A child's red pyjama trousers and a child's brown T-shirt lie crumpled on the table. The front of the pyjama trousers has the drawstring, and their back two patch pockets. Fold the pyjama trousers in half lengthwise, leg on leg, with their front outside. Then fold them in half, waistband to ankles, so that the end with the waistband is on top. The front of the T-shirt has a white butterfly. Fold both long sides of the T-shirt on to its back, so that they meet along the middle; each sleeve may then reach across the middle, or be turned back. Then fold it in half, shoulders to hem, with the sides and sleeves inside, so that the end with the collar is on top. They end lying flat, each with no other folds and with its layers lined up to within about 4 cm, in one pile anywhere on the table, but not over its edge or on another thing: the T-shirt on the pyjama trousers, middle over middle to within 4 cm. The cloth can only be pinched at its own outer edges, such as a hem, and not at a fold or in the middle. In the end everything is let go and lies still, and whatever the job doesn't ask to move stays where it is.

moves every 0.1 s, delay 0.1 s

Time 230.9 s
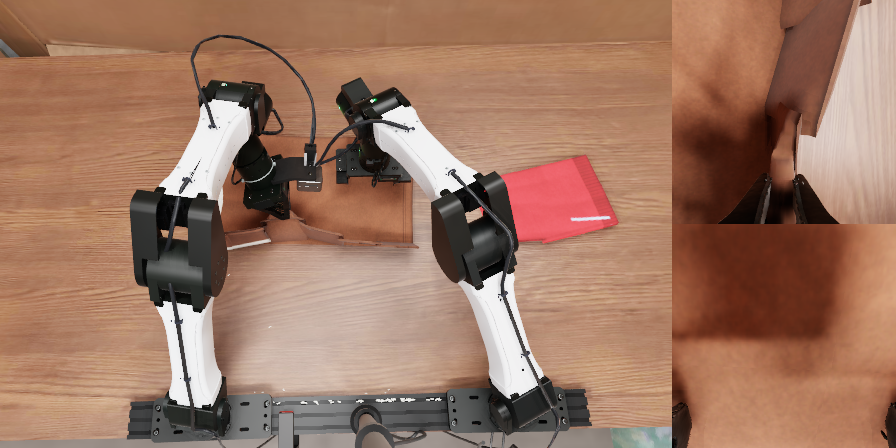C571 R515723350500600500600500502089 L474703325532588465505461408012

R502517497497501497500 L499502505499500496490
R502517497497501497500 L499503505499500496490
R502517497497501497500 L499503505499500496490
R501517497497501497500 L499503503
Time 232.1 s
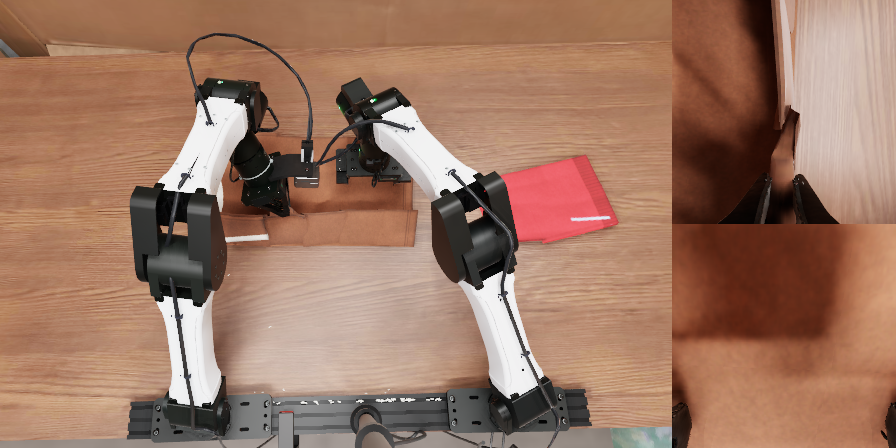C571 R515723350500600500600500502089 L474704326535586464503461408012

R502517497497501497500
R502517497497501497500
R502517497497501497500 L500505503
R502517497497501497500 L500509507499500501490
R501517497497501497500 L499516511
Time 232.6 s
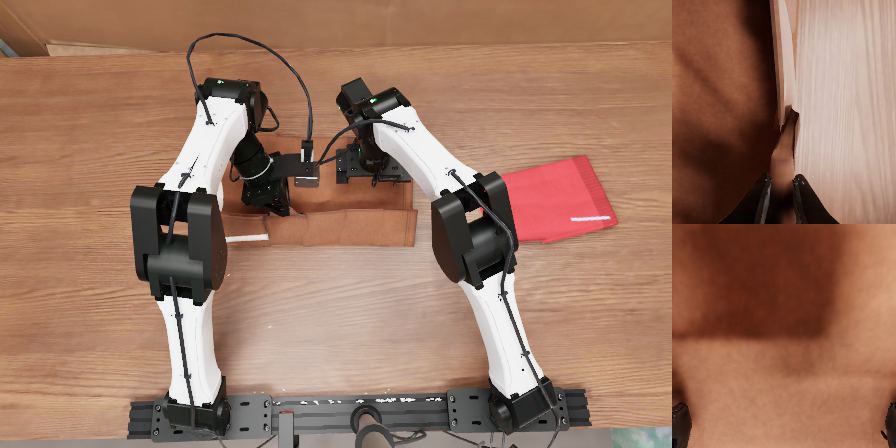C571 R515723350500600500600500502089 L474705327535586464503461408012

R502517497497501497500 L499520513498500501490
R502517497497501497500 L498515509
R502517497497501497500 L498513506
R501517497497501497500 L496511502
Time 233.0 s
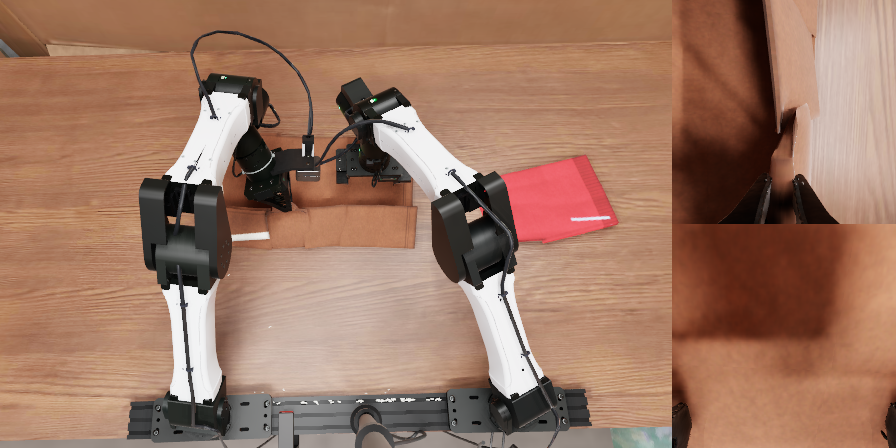C571 R515723350500600500600500502089 L475707330537585462503458409012

R502517497497501497500 L496511501
R502517497497501497500 L496511500
R502517497497501497500 L496511500
R501517497497501497500 L496511500
R502517497497501497500 L496511500
R502517497497501497500 L496511500500501503525
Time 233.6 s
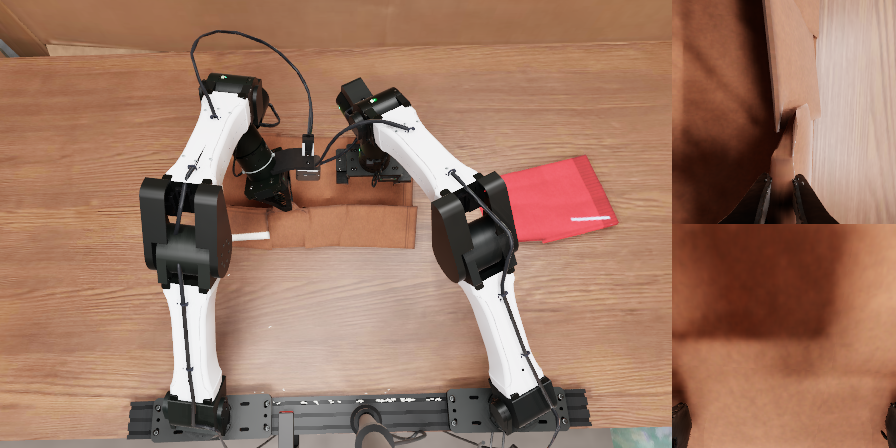C571 R515723350500600500600500502089 L475707330537585462503458409012

R502517497497501497500 L496511500500501503525
R502517497497501497500 L496509499499501503517
R502517497497501497500 L497502496
R502517497497501497500 L499499497
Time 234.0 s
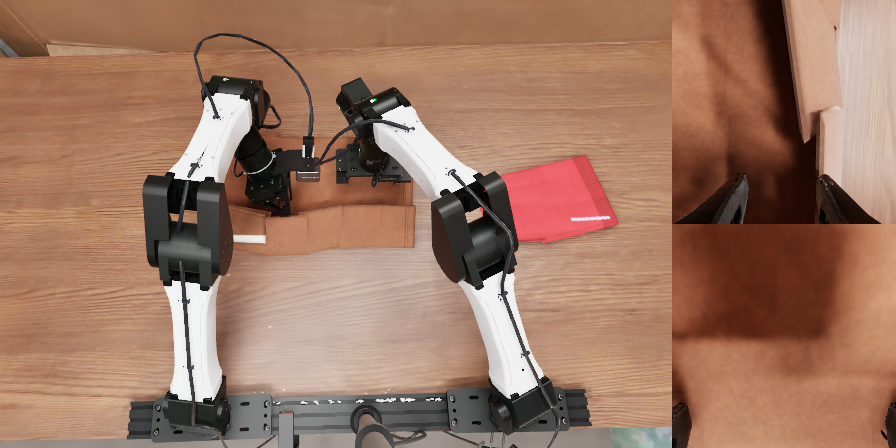C571 R515723350500600500600500502089 L474710331534586463504459409035

R501517497497501497500 L500498497
R502517497497501497500 L497492504502500499500
R502517497497501497500 L493485512506500498500
R502506497497501497500 L490482531511500500500
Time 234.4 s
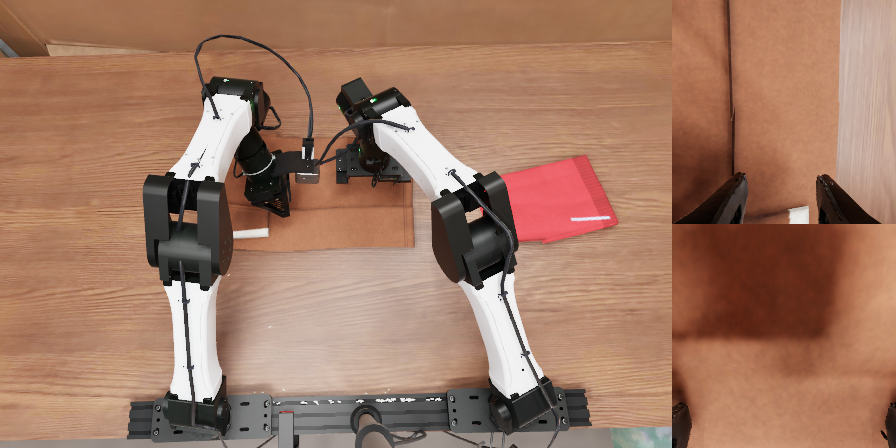C571 R515723350500600500600500502089 L473710331534586462504459409035

R501495497497501497500 L490479549517500502500
R501480494501501498500 L494486560523501504500
R499467493505501499500 L496494561526501505500
R501460481513501500500 L498501563528501506500
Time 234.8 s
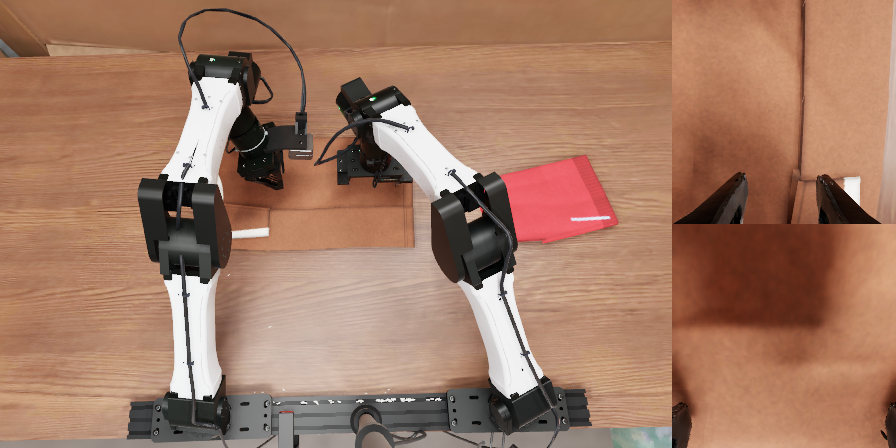C571 R516722347504600498600496503089 L470706348532593483504481402035

R502452474522501501500 L499503564528500506500
R505459461529502501500 L501509562525500506505
R508472452532503500500 L502515560524500506505
R512493445531504499500 L503511539515500504500
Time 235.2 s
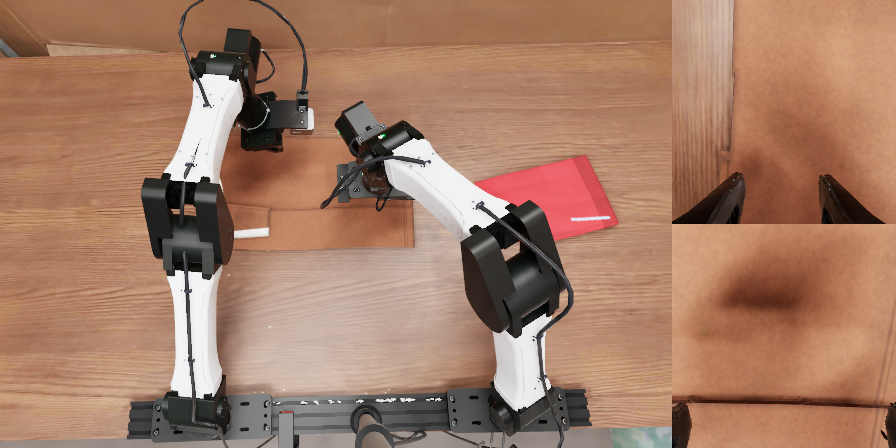C571 R515710336498596528600500505089 L469710370527595514505514401039

R515508445530505498500 L503504516506500503500
R515507465519506497500 L505498505
R514500486510507496500 L507495505
R506492505506506499500 L508494505
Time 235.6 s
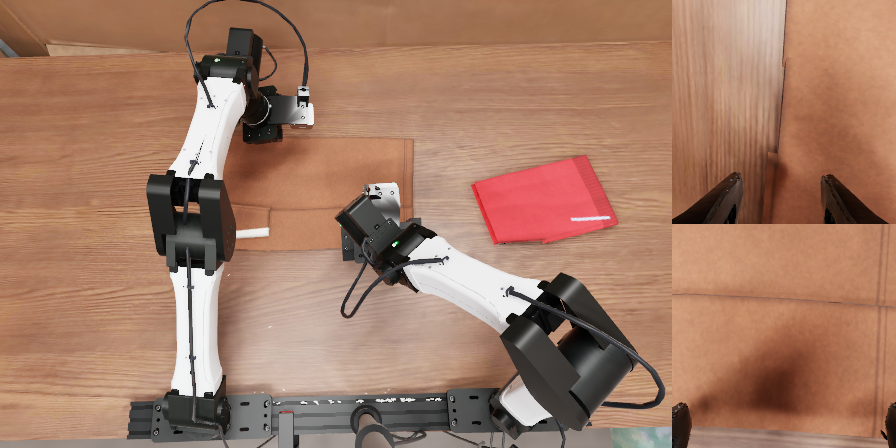C571 R518715320500587549600497505089 L468712373524595518505517402039

R503490508505505501500 L508494505
R502491506504504502500 L507495505
R501491506503503502500 L504497503
R501493504502503501500
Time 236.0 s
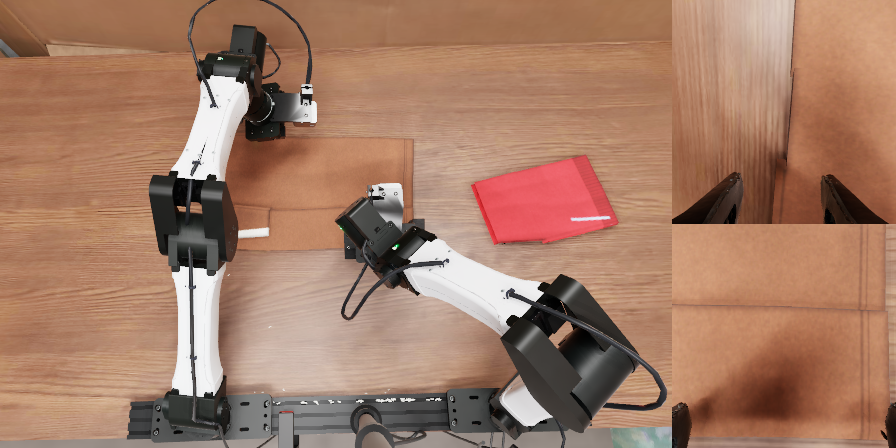C571 R519713321501586552600497502089 L470711374524595520504519402039

R500496502
R499497502
R499498502
R499498502
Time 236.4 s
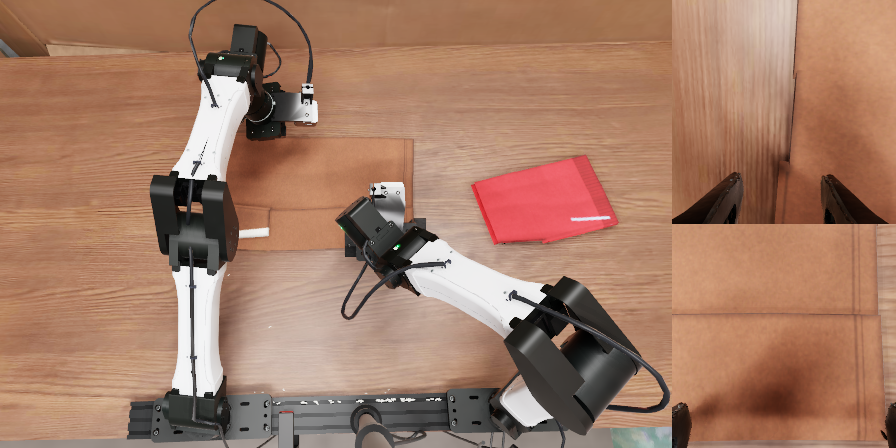C571 R519713321502585552600497500089 L470711375524595520504520402039

R498498501
R498498501
R498498502
R498498502
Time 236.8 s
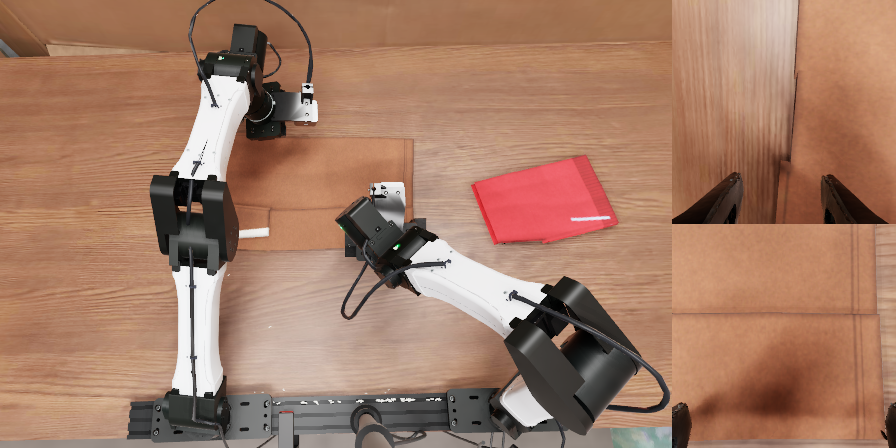C571 R519712321502585552600497500089 L470711375524595520504520402039

hold
hold
hold
hold
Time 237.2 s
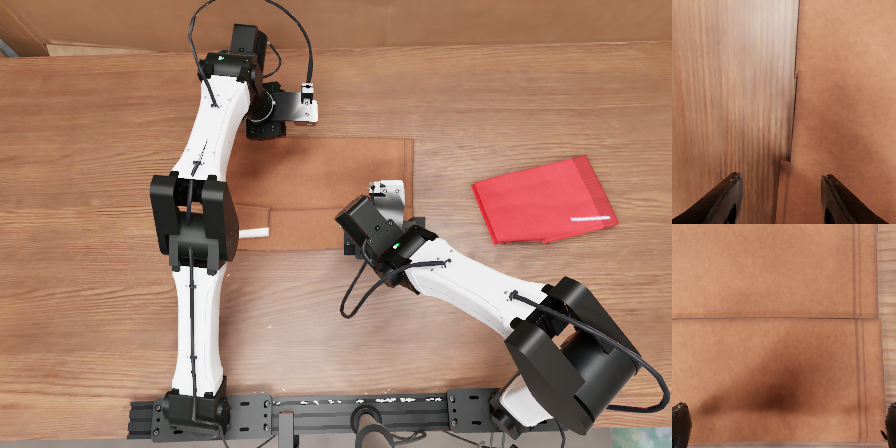C571 R519712322502585553600498500089 L470711375524595520504520402039

R501508502 L504506499
R502514505 L507511499
R502524507 L512520498
R506535506498499498500 L515528494
R510537501496499497500 L512529493
R512536495495498495500 L508528492
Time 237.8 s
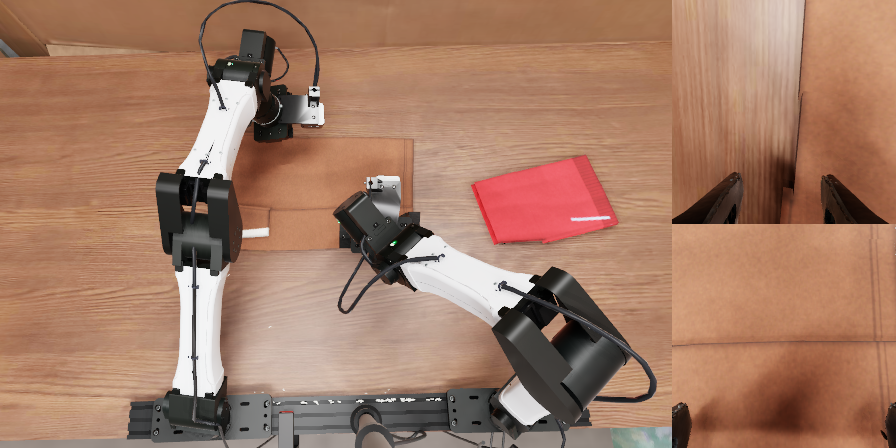C571 R517716326499583556600501499089 L474716375525594521504521402039

R510531492495498496500 L502522494
R509530492495498496500 L499519495
R509526491495499497500 L499517495
R509522491495499497500 L499518495
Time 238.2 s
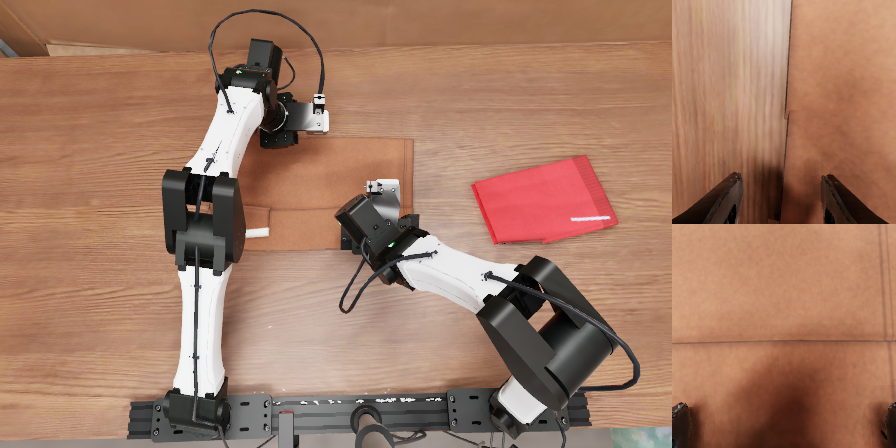C571 R517720327500583556600500500089 L475719375525594521504521402039

R509518492496499497500 L499516494498500501460
R509517492496499497500 L499513494498500501460
R509518492496499497500 L499511495498500501486
R509518492496499497500 L499510495498500501488
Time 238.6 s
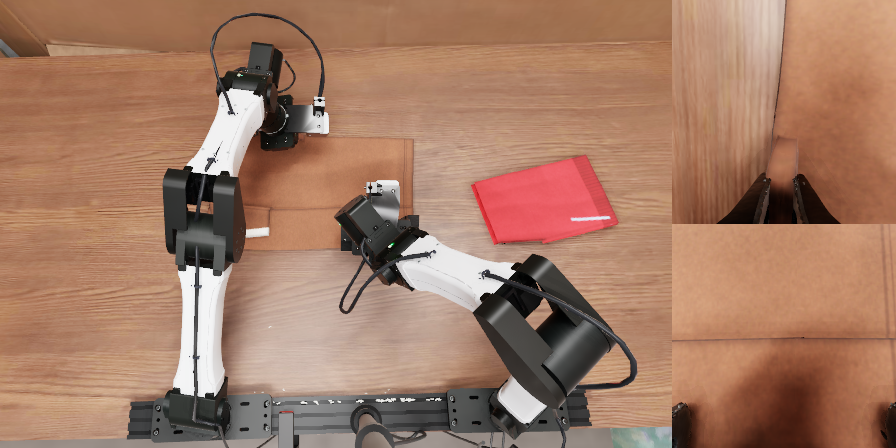C571 R518721326500583555600500500089 L475721375525594521504521402013

R507515493496499497500 L499510495498500501488
R507512494496499498500 L499510496499500501488
R506512494496499498500 L499510495
R506512494496499498500 L499509492497500501490
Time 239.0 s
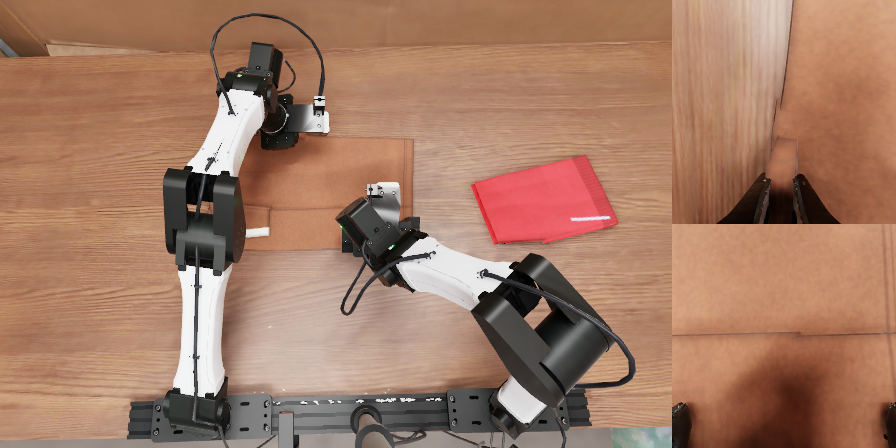C571 R518721326500583556600500501090 L475721376526594523504523403012

R506512494496499498500 L498509491496500502490
R506512494496500498500 L497509491496500502490
R506512494496500498500 L497509491496500502490
R506512494496500498500 L498508493497500502490
R506512494496500498500 L498508493497500502490
R506512494496500498500 L497508493497500502490
R506512494496500498500 L497500491502500502490
R506512494496500498500 L497492490506500503490
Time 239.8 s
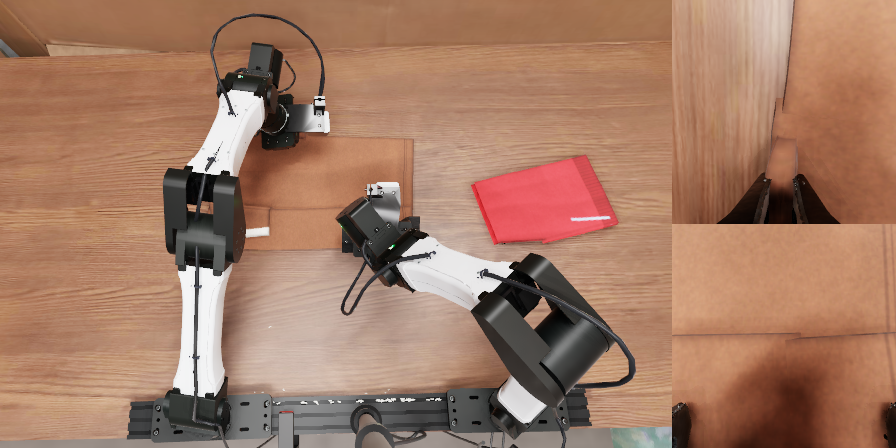C571 R518721326500583556600499501090 L476721376527593524505523403012

R506512494496500498500 L497479485514500503490
R506512494496500498500 L497466484521500503490
R506512494496500498500 L497456478526501502490
R506512494496500498500 L499447476530502500490
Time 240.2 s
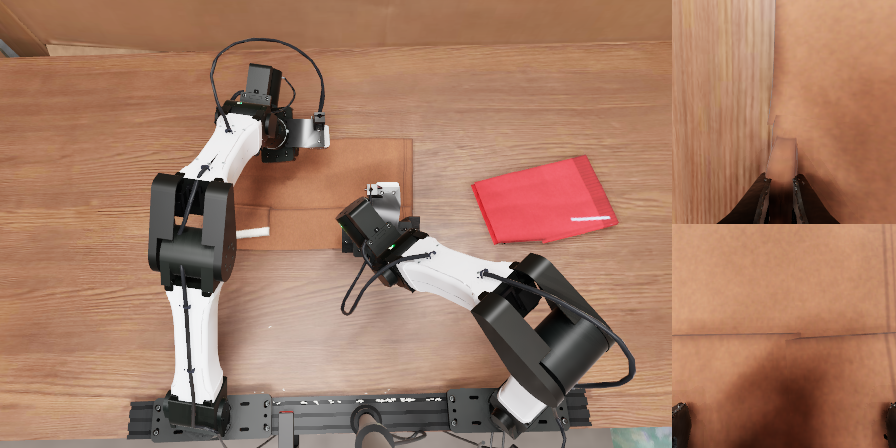C571 R518721326500583556600499501090 L475719370525588541505541409012

R506512494496500498500 L501444471529503499490
R506512494496500498500 L503450466526504499490
R506512494496500498500 L504463462521505500490
R506512494496500498500 L505474459516505500490
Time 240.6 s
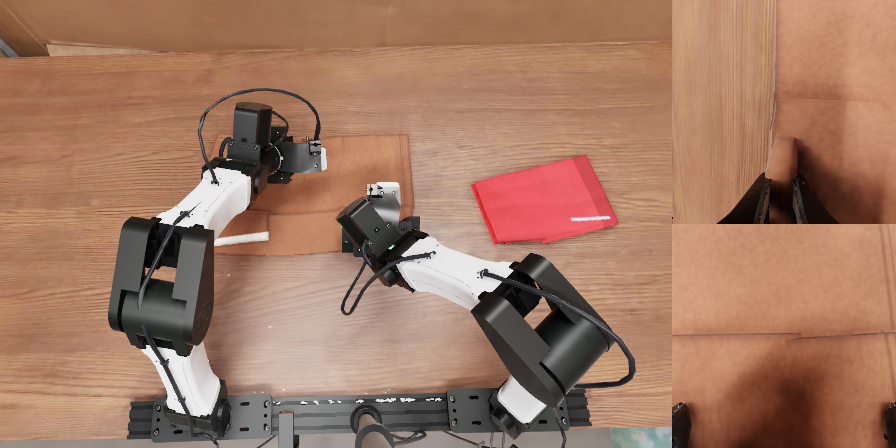C571 R518721326500583556600499501090 L475707359527571565505566425012

R506512494496500498500 L504484460513504500490
R506512494496500498500 L503491461511503500490
R506512494496500498500 L503501465508503500490
R506512494496500498500 L503510468505502500490
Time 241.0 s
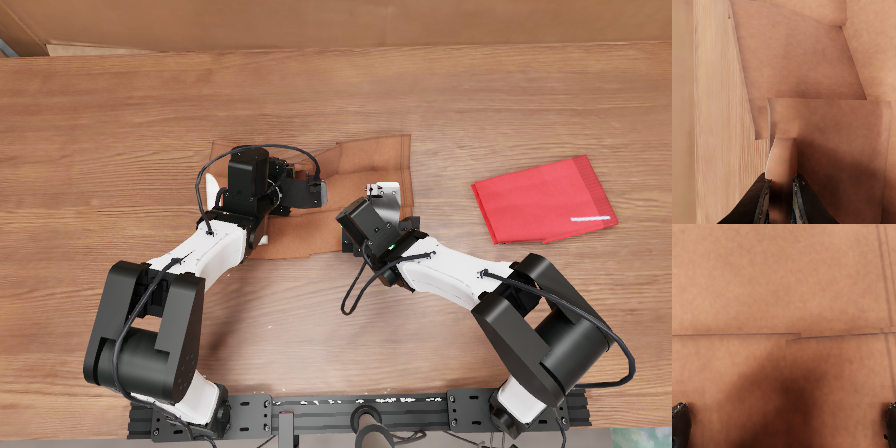C571 R518721326500583556600499501090 L475705347530561573504576435012

R506512494496500498500 L503521471503502501490
R506511494496500498500 L502531470500502501490
R506512494496500498500 L501531474496502502490
R506512494496500498500 L500530479492502503490
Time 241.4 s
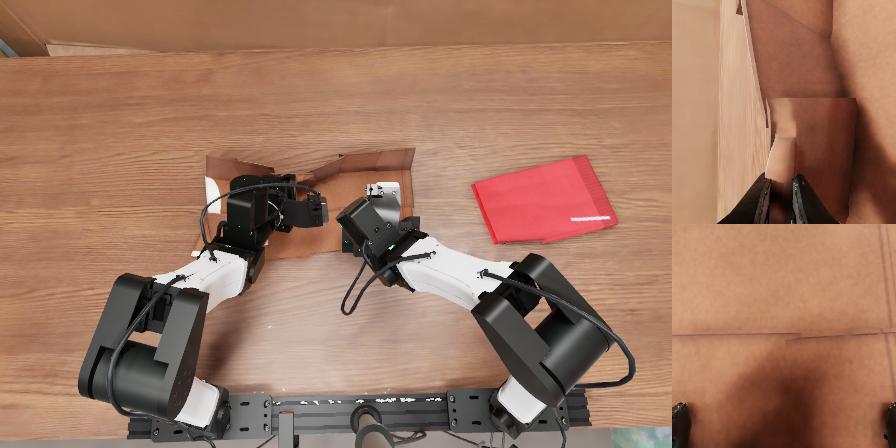C571 R518721326500583556600499501090 L477706342531552579505583444012

R506512494496500498500 L499523485492501502490
R506512494496500498500 L498522486492501502490
R506512494496500498500 L498523486492501502490
R506512494496500498500 L498522486492501502490
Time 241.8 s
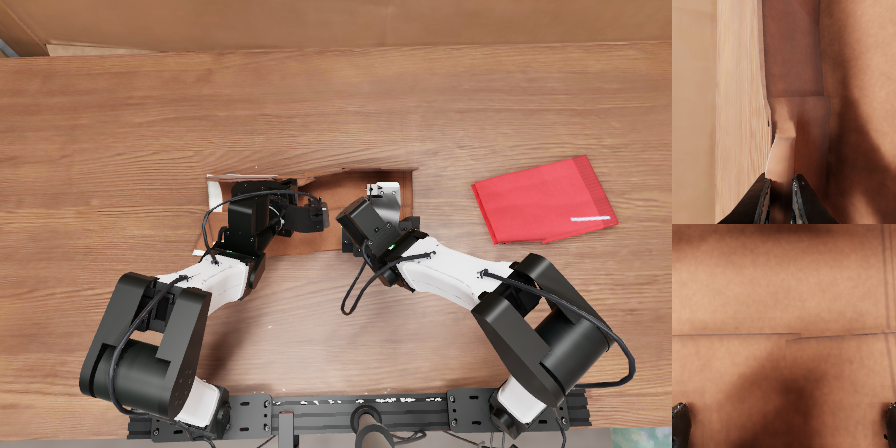C571 R518721326500583556600499501090 L477706342531552579504583444012

R506512494496500498500 L498522486492501502490
R506512494496500498500 L498522486492501502490
R506512494496500498500 L498522486492501502490
R506512494496500498500 L498522486492501502490
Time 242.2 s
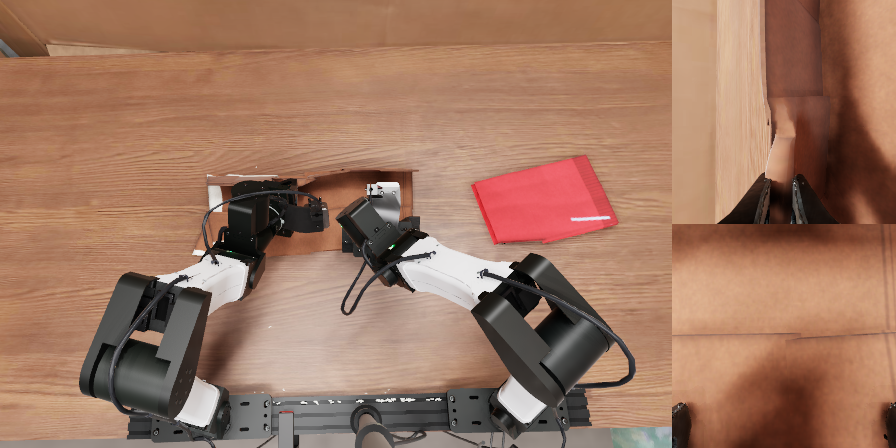C571 R518721326500583556600499501090 L477706342531552579504583444012

R506512494496500498500 L498522486492501502490
R506512494496500498500 L498522486492501502490
R506512494496500498500 L498522486492501502490
R506512494496500498500 L498522486492501502490
R506512494496500498500 L498522486492501502490
R506512494496500498500 L498522486492501502490
R506512494496500498500 L498522486492501502490
R506512494496500498500 L498522486492501502490
R506512494496500498500 L498522486492500502490
R506512494496500498500 L498517484492500502490
R506512494496500498500 L499512481492501502490
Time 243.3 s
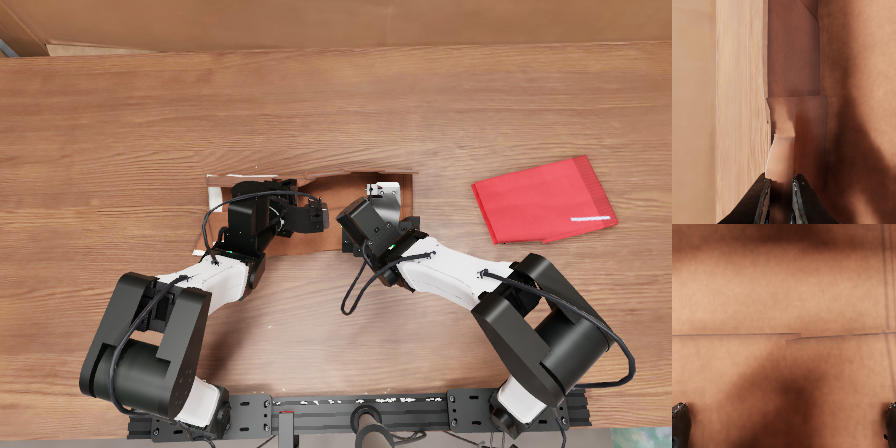C571 R518721326500583556600499501090 L477707342531552579504583444012

R506512494496500498500 L499512477492501501490
R506512494496500498500 L499512476493500501490
R506512494496500498500 L500518476494500501490
R506512494496500498500 L500524476494500501490
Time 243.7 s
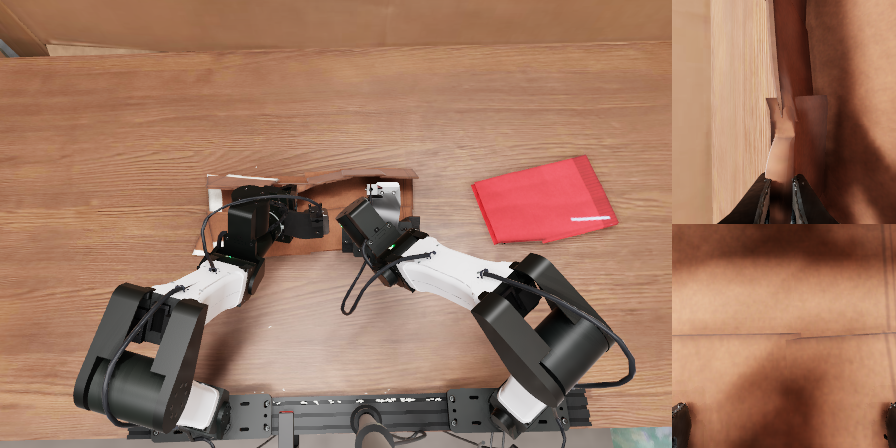C571 R518721326500583556600499501090 L477707338531554578503582443012

R506512494496500498500 L499524479494500500490
R506512494496500498500 L499519485494500500490
R506512494496500498500 L501497500
R506512494496500498500 L503491504
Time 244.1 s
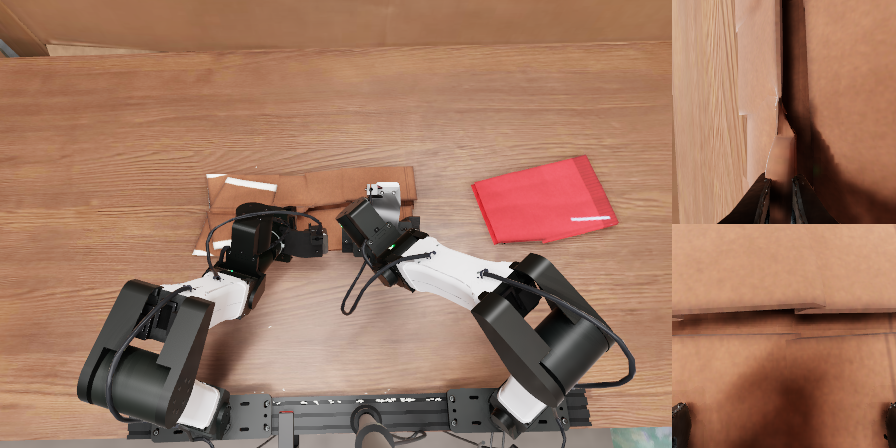C571 R518721326500583556600499501090 L476715332530561573501577436012

R506512494496500498500 L503491504
R506512494496500498500 L502491504
R506512494496500498500 L502491504
R506512494496500498500 L502491504
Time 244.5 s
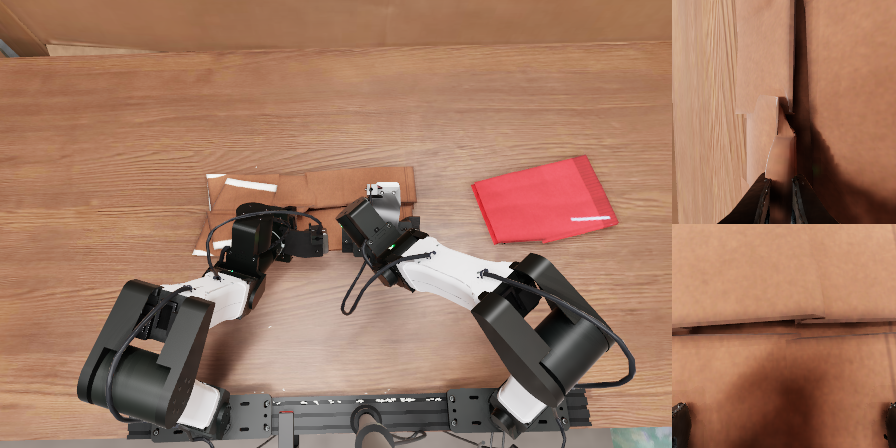C571 R518721326500583556600499501090 L476715331530561573502577436012

R506512494496500498500 L502491504
R506512494496500498500 L502492504
R506512494496500498500 L502492504
R506512494496500498500 L501493503
R506512494496500498500 L501494503
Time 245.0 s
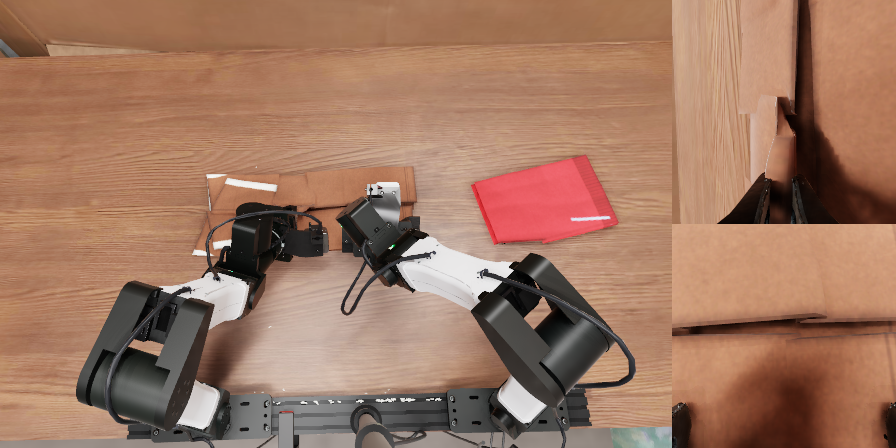C571 R518721326500583556600499501090 L476714332530560574502577436012

R506512494496500498500 L501496503
R506512494496500498500 L501498502
R506512494496500498500 L501499502
R506512494496500498500
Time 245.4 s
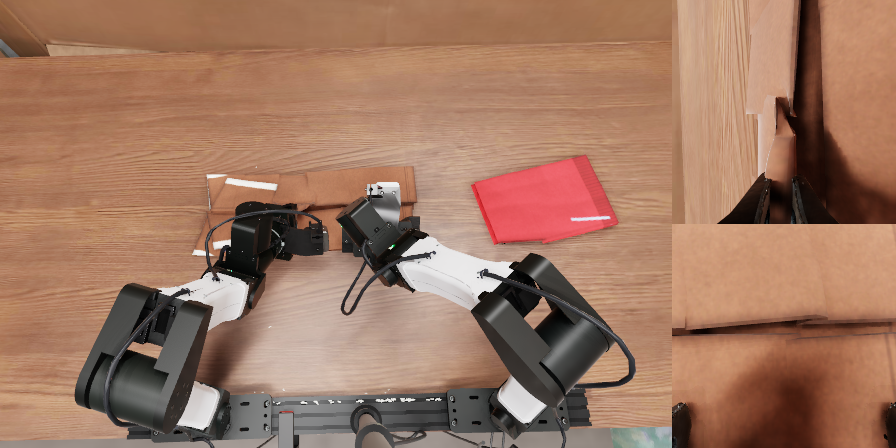C571 R518721326500583556600499501090 L476713332530559575502578437012

R506512494496500498500
R506512494496500498500
R506512494496500498500
R506512494496500498500
R506512494496500498500
R506512494496500498500 L500501500500500500525
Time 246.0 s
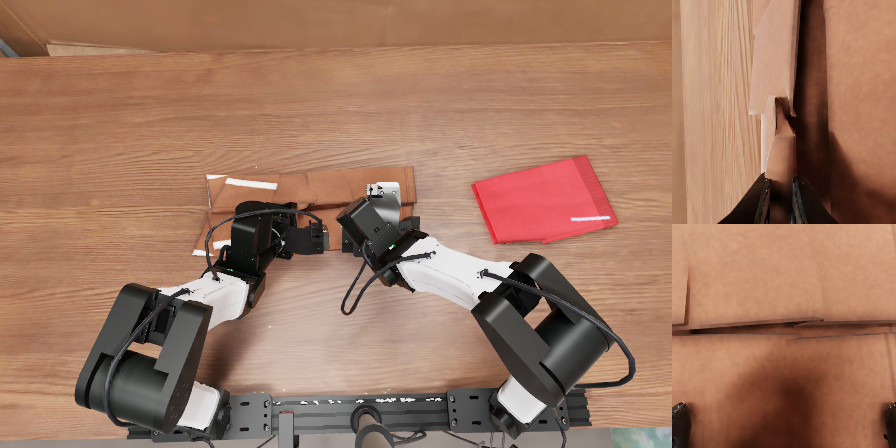C571 R518721326500583556600499501090 L477713333530559575502578438012

R506512494496500498500 L500501500499500500525
R506512494496500498500 L500502499499500500517
R506512494496500498500 L500503499
R506512494496500498500 L499503498
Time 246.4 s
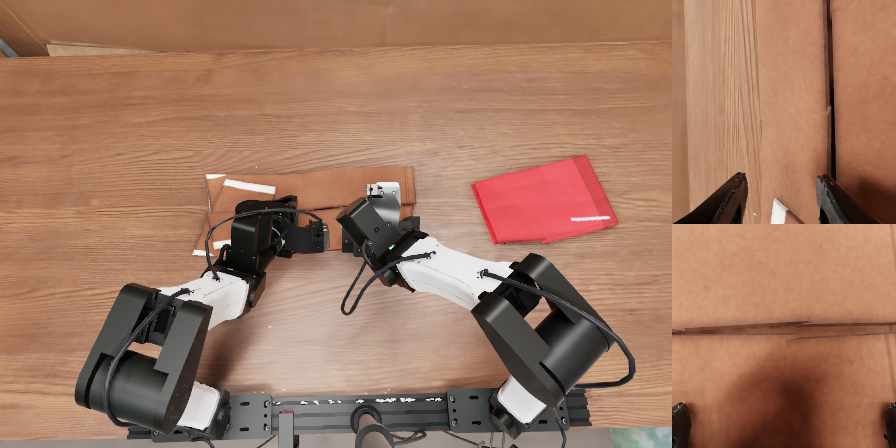C571 R518721326500583556600499501090 L477712333531558575502579438035

R506512494496500498500 L499503498
R506512494496500498500 L496499489
R506512494496500498500 L492495481
R506501494496500498500 L489480474492501503500
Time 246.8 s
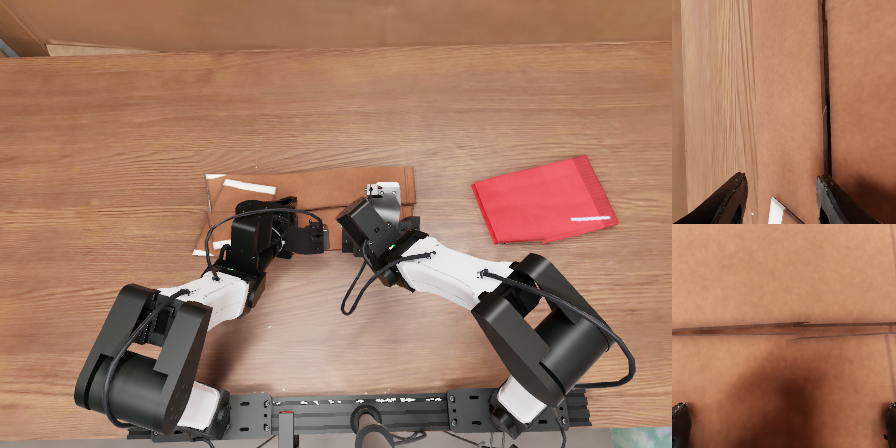C571 R518721326500583556600499501090 L476712331531559575502578438035

R506490494496500498500 L486469470486501506500
R510479498494500499495 L486453482486497504500
R513470502492500500495 L485442498489493502500
R516467512489499503475 L477455503488483498500
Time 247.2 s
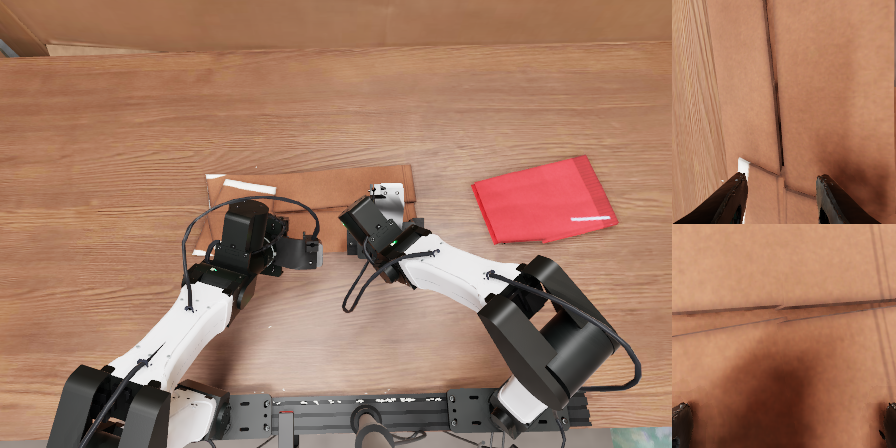C571 R524720323506588546600493500085 L473703320525579557497559419035

R515466519488498506477 L471469504487475494500
R516469523486498508467 L465481504487466491500
R518475522483497508477 L462487504488461489500
R507483517489496508490 L460492502488458488500
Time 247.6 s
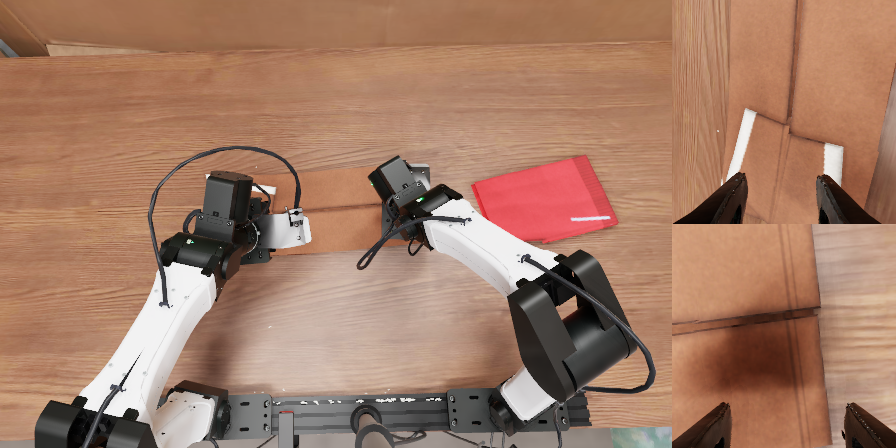C571 R534713328507596528600494496041 L464694319517586549524544414035

R496492510495494507500 L459495500487456488500
R489495503498494505500 L460495499488455488500
R489494503500496504500 L460495499489455489500
R491493504501498503500 L460494497489454489500
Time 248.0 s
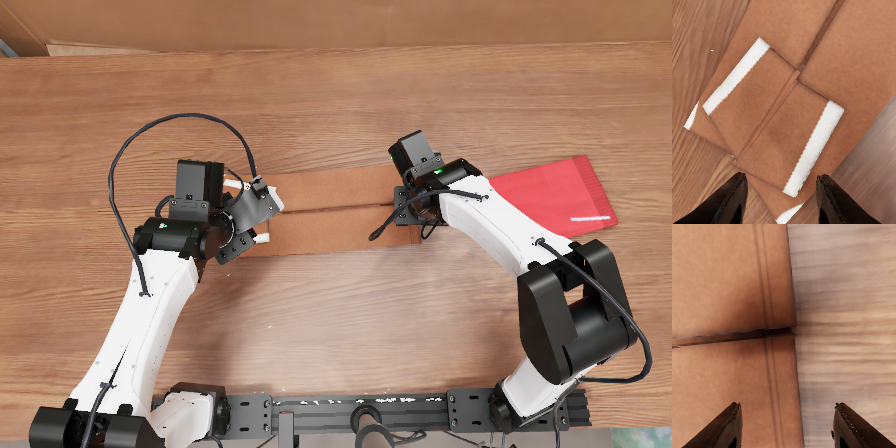C571 R536712330503597523600497500041 L453692318508591541564526428035

R493493504 L460494496489454490500
R494494504 L461494495490454491500
R496496502 L461494494490453492500
R497497501 L461494493491453493500
